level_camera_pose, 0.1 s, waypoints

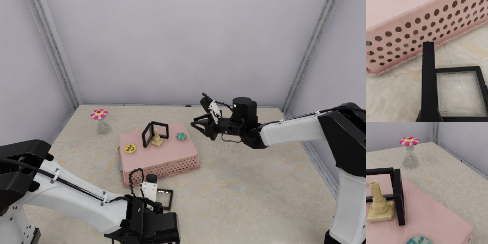R 54 476 575, -88 22 43, 44 -1 90, 25. L -99 610 337, -1 59 81, 98 15 -9, 10. Camera 650, 1 64 77, 100 -2 0
R514619394412522543544499590025 L475653334499559581598515491010

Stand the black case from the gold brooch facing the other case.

R513619394412522541542499591026 L473647334495563577598517492000
